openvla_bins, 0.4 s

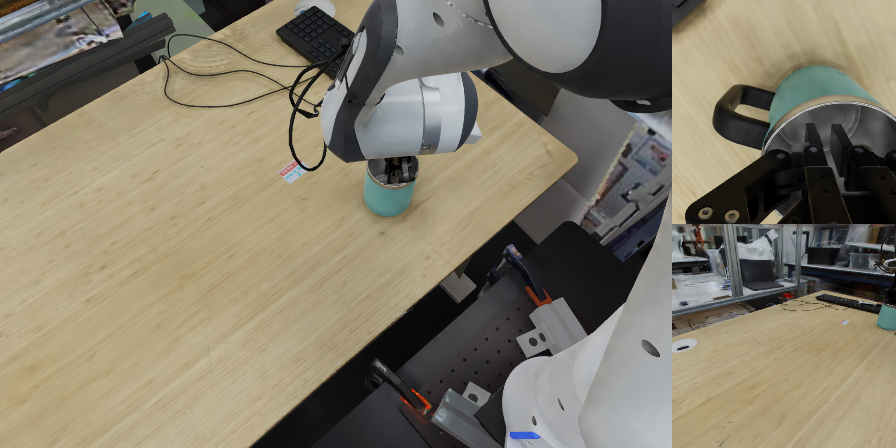R 100 -89 901, -1 45 89, 18 88 -44, 14. Camera 842, 0 -46 -89

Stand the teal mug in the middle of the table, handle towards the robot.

125 110 99 129 124 121 26
